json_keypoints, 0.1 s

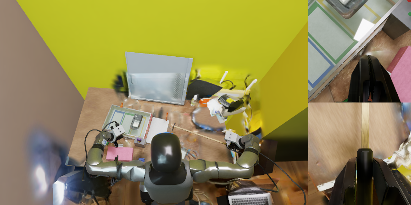R 159 -373 111, 15 31 -94, 90 -44 0, 18. L 244 249 88, 30 -47 -83, -88 -46 -6, 0. Camera -143 41 1156, 50 1 -87, -3 -100 -2
{"right": {"points": [141.8, -410.4, 223.4, 142.4, -365.1, 110.7, 176.6, -381.7, 110.6]}, "left": {"points": [207.3, 306.1, 187.1, 234.7, 244.8, 87.2, 252.4, 254.0, 88.4]}}

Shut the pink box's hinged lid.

{"right": {"points": [141.7, -410.4, 223.2, 150.5, -369.1, 110.4, 168.5, -377.8, 110.4]}, "left": {"points": [211.1, 291.5, 189.1, 247.4, 230.4, 91.9, 263.9, 241.6, 93.0]}}
